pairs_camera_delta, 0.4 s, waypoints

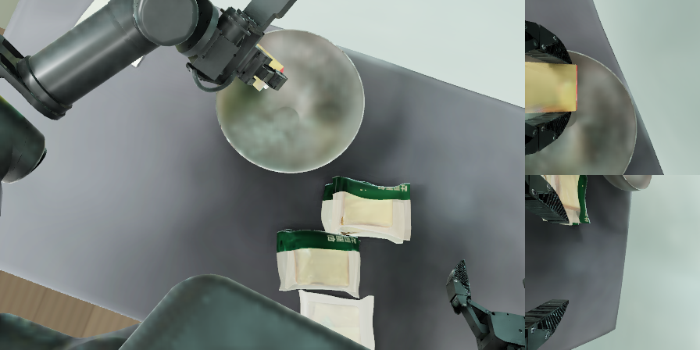R 389 152 749, 16 -68 72, 98 19 -4, 105. L 1 -207 833, 26 -12 96, 73 68 -11, 67. Camera 947, 0 -16 -99

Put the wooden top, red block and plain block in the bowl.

R: position x=+0 y=+0 z=+0 rotation rx=+0.0 ry=-0.1 rz=+0.0 | L: position x=+58 y=+34 z=+60 rotation rx=+5.1 ry=+5.3 rz=+0.3 grip=-7
